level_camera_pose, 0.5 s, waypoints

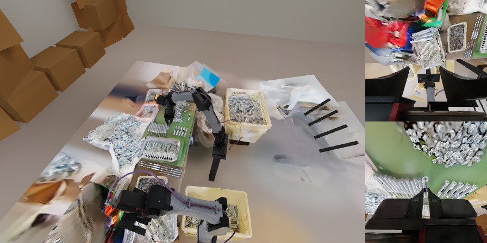R -104 1049 941, -7 100 1, 99 8 -11, 12. L -158 792 213, -45 88 13, 25 -1 97, 87. Camera 1091, 0 73 68, 100 0 0
R474762485493600501599508489012 L461698303455588513525499597087

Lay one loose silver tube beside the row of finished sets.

R475767483497600499600503492000
